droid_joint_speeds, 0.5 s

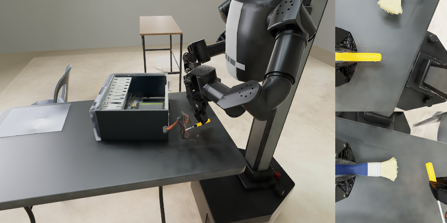R joints 31 -35 5 -132 32 18 78, 196 -164 50, -4 50 -87, 100 7 -1, 20. L joints -47 40 -87 -119 -29 13 -82, 216 40 52, -24 -9 -97, -38 92 1, 15. Camera 549 900 709, -15 -82 -55, -98 18 0

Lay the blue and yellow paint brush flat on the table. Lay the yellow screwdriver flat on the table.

[-0.17, 0.04, 0.24, -0.01, 0.15, 0.08, 0.08, 1.00, -0.05, 0.14, 0.02, 0.03, 0.08, -0.23, 0.04, 1.00]
